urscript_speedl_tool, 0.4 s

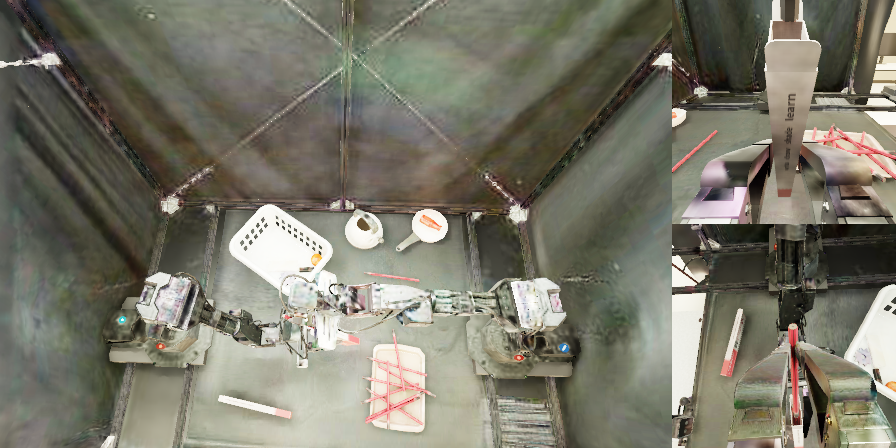R -92 857 197, -77 64 0, 1 2 100, 3. L 5 1092 202, 100 5 1, 1 0 -100, 16. Camera 1234, 0 90 44, 100 0 0

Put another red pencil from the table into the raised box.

speedl(in_tool([-0.089, 0.003, 0.019, 0.00, 0.00, 0.00]), a=5) # right
rq_move(255) # right
speedl(in_tool([0.000, 0.000, 0.000, 0.00, 0.00, 0.00]), a=5) # left
rq_move(254) # left
